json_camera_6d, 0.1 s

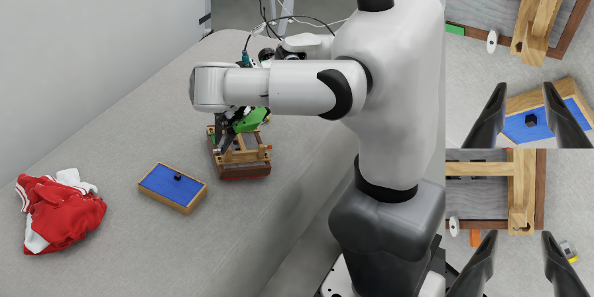R 74 -100 1367, -44 70 57, -22 -70 68, 29. L 0 -9 1291, -18 67 72, 44 71 -56, 25. Camera 895, 1 -77 -64
{"right": {"position": [0.074, -0.100, 1.367], "rotation": [-0.872, -0.174, -0.458, -0.220, -0.695, 0.684], "gripper": 0.029}, "left": {"position": [0.000, -0.009, 1.291], "rotation": [0.881, -0.211, 0.423, 0.436, 0.708, -0.556], "gripper": 0.025}}

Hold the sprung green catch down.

{"right": {"position": [0.074, -0.100, 1.367], "rotation": [-0.872, -0.175, -0.458, -0.220, -0.696, 0.684], "gripper": 0.030}, "left": {"position": [-0.012, -0.008, 1.285], "rotation": [0.761, -0.485, 0.431, 0.644, 0.643, -0.414], "gripper": 0.026}}
